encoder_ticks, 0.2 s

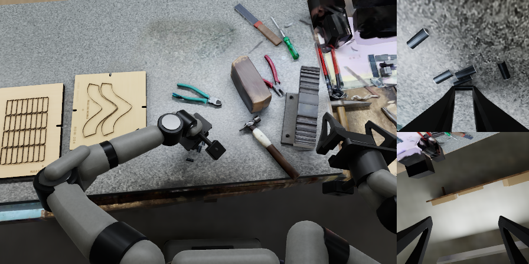R joints 32 73 126 -138 20 -48 -80, 277 -241 428, 93 1 -36, 9 96 28, 89. L joints -61 42 -75 -109 -22 16 -73, 402 60 13, -1 -1 -100, -72 69 0, 23. Camera 8 39 1068, 37 1 -93, -2 -100 -2
2415,2875,3485,476,2277,1502,1136,89,1355,2525,1198,807,1802,2225,1215,23

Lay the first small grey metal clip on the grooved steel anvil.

2415,2875,3485,476,2277,1502,1136,89,1299,2522,1221,768,1825,2238,1167,0
